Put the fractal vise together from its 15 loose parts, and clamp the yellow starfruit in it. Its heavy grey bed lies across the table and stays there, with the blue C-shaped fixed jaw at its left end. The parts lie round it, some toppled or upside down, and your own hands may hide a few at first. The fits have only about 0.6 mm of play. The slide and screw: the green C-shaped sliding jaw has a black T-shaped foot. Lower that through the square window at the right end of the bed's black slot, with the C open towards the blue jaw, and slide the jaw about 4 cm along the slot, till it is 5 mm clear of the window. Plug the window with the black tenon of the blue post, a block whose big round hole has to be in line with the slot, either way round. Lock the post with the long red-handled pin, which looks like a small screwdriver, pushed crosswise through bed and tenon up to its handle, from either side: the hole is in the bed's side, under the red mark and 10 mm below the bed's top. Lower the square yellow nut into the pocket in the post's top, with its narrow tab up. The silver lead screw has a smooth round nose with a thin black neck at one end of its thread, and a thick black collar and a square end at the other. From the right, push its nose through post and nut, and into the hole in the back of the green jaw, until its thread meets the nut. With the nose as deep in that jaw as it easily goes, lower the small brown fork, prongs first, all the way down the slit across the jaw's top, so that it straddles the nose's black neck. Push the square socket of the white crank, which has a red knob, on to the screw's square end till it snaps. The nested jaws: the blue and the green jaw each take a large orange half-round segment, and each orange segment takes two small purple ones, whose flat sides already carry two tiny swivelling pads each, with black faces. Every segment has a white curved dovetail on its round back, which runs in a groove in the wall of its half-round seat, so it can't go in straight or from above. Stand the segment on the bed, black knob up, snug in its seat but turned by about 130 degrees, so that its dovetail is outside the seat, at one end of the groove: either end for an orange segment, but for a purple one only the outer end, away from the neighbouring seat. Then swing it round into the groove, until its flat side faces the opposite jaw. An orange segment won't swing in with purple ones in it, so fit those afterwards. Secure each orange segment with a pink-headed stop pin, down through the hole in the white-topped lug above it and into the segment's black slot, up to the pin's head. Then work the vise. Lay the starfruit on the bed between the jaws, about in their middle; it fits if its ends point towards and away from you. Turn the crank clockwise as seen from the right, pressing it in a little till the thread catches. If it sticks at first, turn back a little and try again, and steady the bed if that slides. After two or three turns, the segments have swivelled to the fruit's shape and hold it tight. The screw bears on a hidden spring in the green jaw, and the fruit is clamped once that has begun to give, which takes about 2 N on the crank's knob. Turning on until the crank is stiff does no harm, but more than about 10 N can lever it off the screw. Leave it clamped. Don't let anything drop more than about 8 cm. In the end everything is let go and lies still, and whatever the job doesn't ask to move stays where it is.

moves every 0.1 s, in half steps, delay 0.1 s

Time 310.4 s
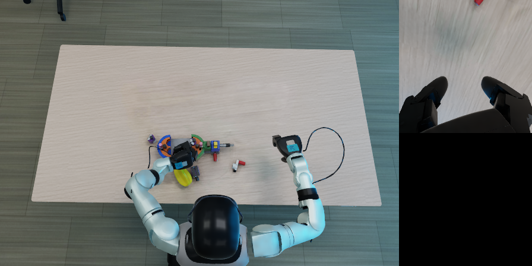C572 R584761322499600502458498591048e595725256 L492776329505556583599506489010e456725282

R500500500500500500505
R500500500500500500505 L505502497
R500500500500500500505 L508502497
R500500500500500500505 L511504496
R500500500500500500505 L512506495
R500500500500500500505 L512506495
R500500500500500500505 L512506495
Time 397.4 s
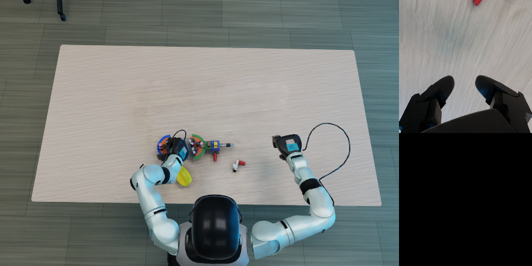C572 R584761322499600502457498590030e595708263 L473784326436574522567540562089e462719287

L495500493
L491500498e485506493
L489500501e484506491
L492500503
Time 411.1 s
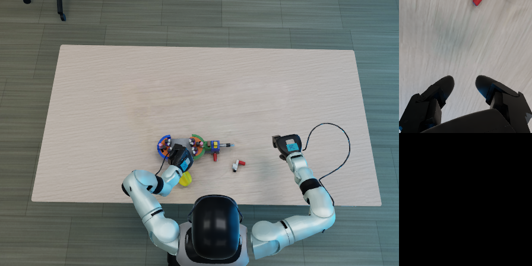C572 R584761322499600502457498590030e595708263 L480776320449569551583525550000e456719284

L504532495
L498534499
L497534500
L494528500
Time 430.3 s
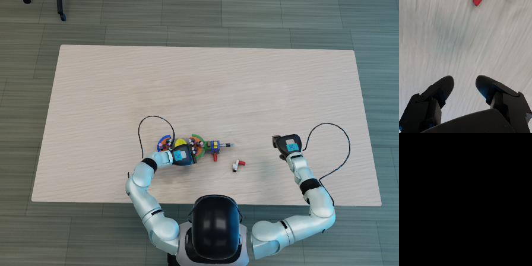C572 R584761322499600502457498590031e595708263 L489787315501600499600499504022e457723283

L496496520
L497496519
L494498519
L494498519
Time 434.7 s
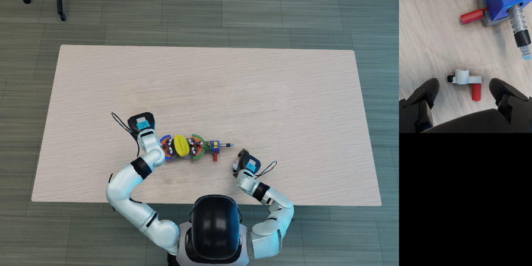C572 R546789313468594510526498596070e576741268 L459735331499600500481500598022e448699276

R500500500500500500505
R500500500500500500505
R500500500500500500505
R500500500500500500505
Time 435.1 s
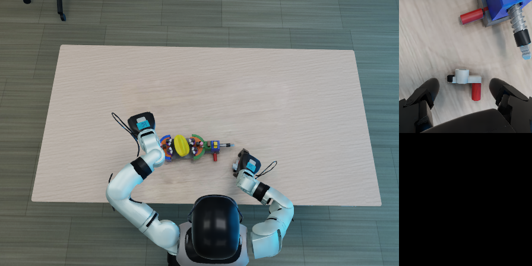C572 R546789313468594510526499596070e576741268 L459734331499600501482499598022e448699276

R499504502
R499508502
R499514502
R497518500
R497514500
R498516499
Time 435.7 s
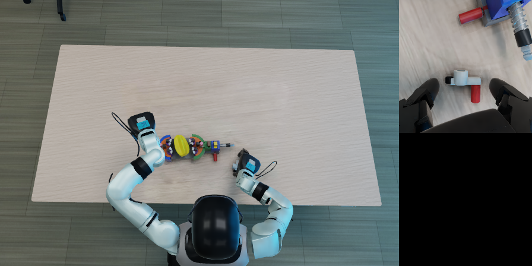C572 R546791314468594511527498596070e576741268 L459734331499600501482499598022e448699276

R497518497
R496514499
R497514497
R498514496
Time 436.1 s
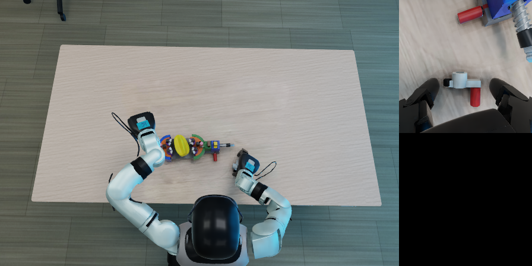C572 R546793314468594511527498596070e574742268 L459734331499600501482499598022e448699276

R497514497
R498514496
R498510496
R498506496
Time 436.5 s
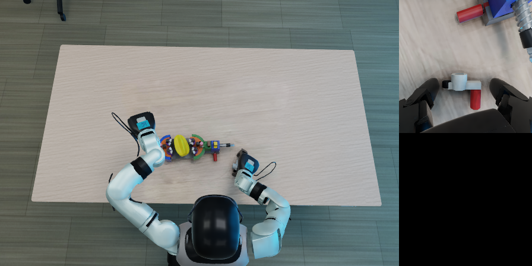C572 R546794315468594511527498596070e574742268 L459734332499600501482499598022e448699276

R500504494498500499460
R498504496498500499460
R498504496498500499460
R498502496500500500460
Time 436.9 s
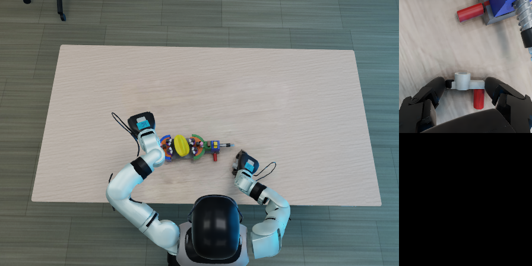C572 R546794314469594511527498596055e574743268 L459734332499600501482499598022e448699276

R500502497499500502460
R500502497499500502460
R500502497
hold
hold
R500500500
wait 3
R500500497
R500498494
R498498496
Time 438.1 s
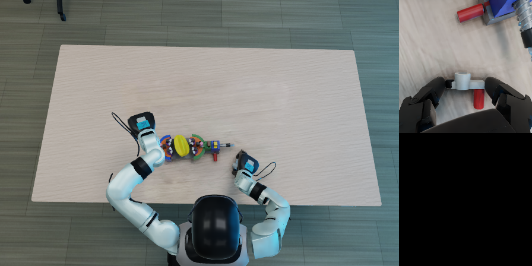C572 R546794314468594511527498596055e574743268 L459734332499600501482499598022e448699276

hold
hold
hold
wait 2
R500496500
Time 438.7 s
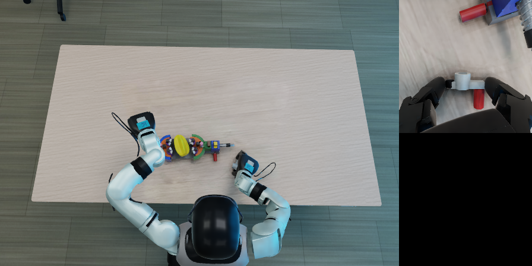C572 R546794314468594510527499596055e574743268 L459734332499600501482499598022e448699276

R500492500
R500480503
R505470507504498498490
R507456519515494497490
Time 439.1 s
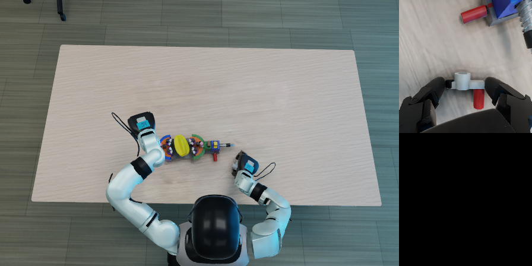C572 R546793313468594510527499596055e575742268 L459734332499600501482499598022e448699276

R509446532525488498490
R517440554544480495490
R521438571558472494490
R520456581566466494490
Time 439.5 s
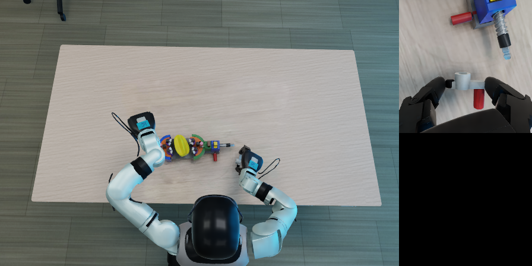C572 R549785319469592522520483597055e578739268 L459734332499600501482499598022e448699276

R525474588570466492490
R511500573560470491490
R498518557549476492490
R488520532528484495490
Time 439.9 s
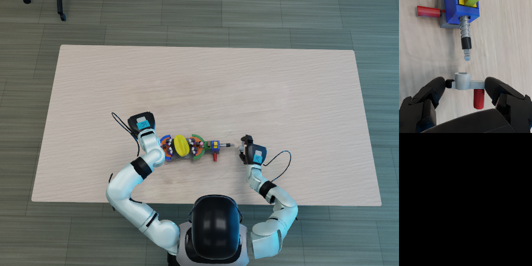C572 R550782331464580548503450586055e578739268 L459734332499600501482499598022e448699276

R498514517515494495490
R501504508507498495490
R499498504504498495490
R503494505
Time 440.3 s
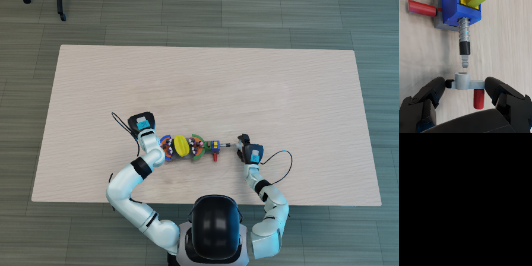C572 R549785334463576553499443582055e572742270 L459734332499600501482499598022e448699276

R502494504
R500496506
R500496506
R502496504
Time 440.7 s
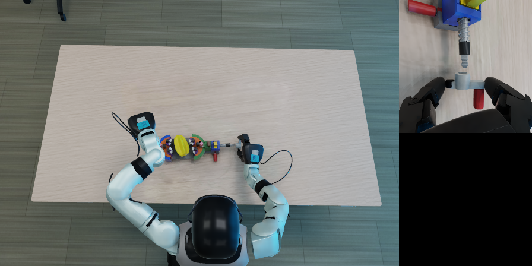C572 R549785334463576553498442582055e572742270 L459734332499600501482499598022e448699276

hold
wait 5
R497500500
R494500500
R490500499
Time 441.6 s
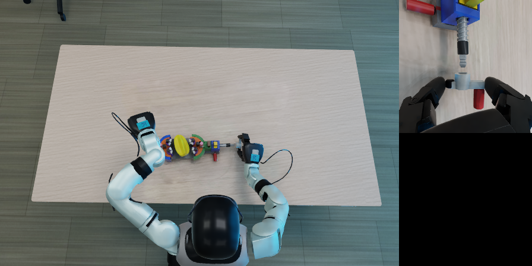C572 R549785335464576554497442581054e572742270 L459734332499600501482499598021e448699276

R486500498
R483500498500500500490
R483500498
R484502500
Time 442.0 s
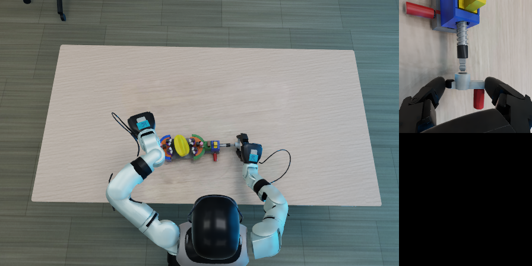C572 R547785334464576554497442581055e571742270 L459734332499600501482499598021e448699276

R487502500
R490502499
R496502499
R493502499
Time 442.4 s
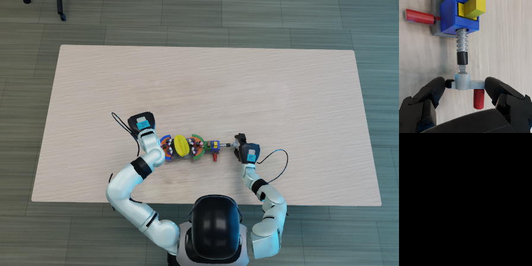C572 R545785334464576554497441581054e570742271 L459734332499600501482499598021e448699276

R491500498
R490500499
R489500498
R491502498
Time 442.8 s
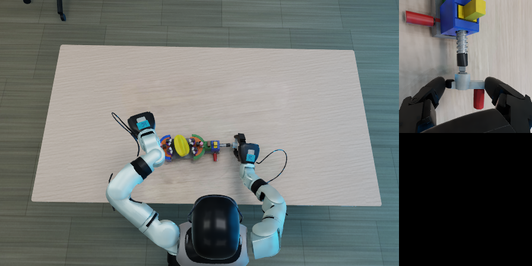C572 R545785334465576554497441581054e570742271 L459734332499600501482499598021e448699276

R491502498
R489502498
R489502498
R486502498
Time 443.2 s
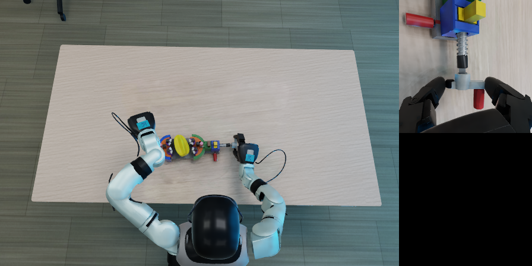C572 R544785334465576554497441581054e569743271 L459734332499600501482499598021e448699276

R481502497
R481502497
R484502497
R486502498
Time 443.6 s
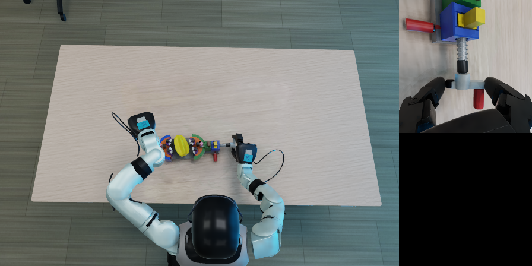C572 R542785334465576554497441581054e569743271 L459734332499600501482499598021e448699276

R486500498
R484500497
R483502496
R480502496
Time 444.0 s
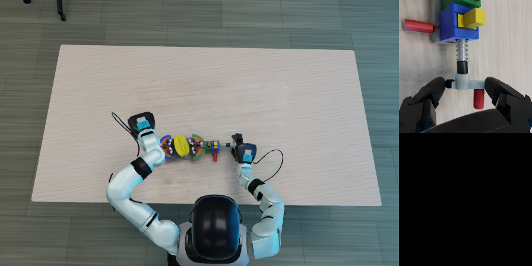C572 R542785335466577555497441581054e568743271 L459734332499600501482499598021e448699276

R479502497
R480502496
R484502497
R487502497
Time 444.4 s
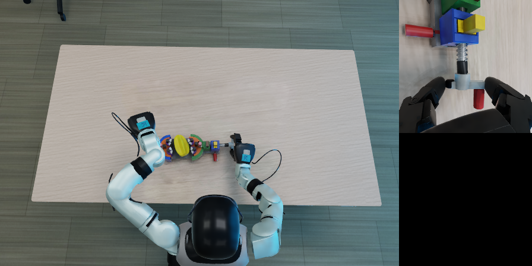C572 R541785335466576555497441581054e567743271 L459734332499600501482499598021e448699276

R487502497
R487502497
R487502497
R487502497
R487500497
R490500496
R490500496
R496500499500498500490
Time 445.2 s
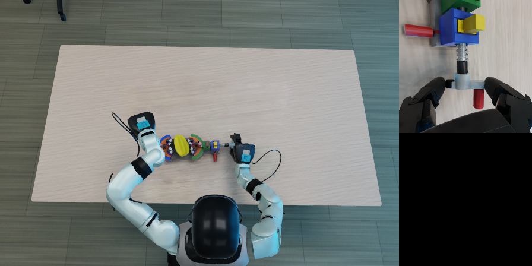C572 R541785335466577555497441581054e567743271 L459734332499600501482499598021e448699276

R500500500500500500490
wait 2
R500502500500500500519
R500500500500500500519
R500500500500500500517
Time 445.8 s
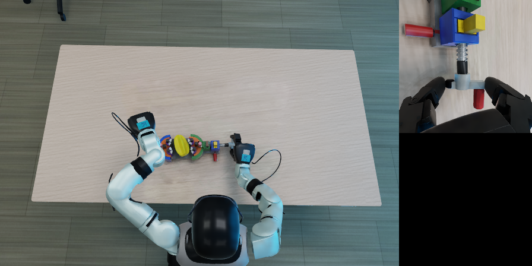C572 R540785334465576554497441581056e567743271 L459734332499600501482499598021e448699276

R510500501501504498511
R516496500501504496508
R515492497501502498507
R517482493496502499464
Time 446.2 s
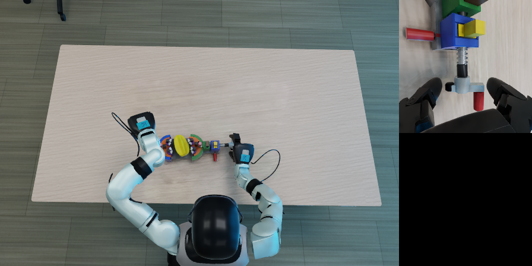C572 R540784334465576555497441581064e568743271 L459734332499600501482499598021e448699276

R520476489492500501463
R524468494477500502472
R521464503466500502487
R519472514458500503495
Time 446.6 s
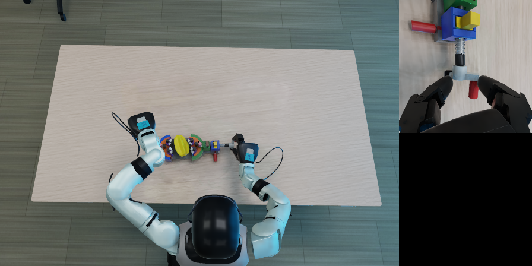C572 R544779334466582546495449586032e574739272 L459734332499600501482499598021e448699276

R521486521455500503500
R523500520463502503500
R522506517472504502500
R516506509483504501500
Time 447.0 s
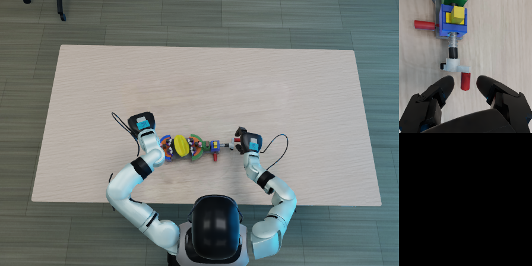C572 R547777337465590527494469595031e577733275 L459734332499600501482499598021e448699276

R512502505493502502500
R506500502
R506498502
R509500502
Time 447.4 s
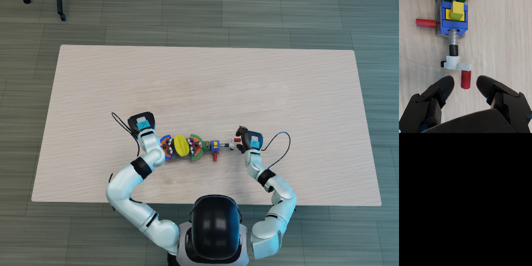C572 R547777337464590524494472596031e576733276 L459734332499600501482499598021e448699276

R509498502
R506498502
R506498502
hold
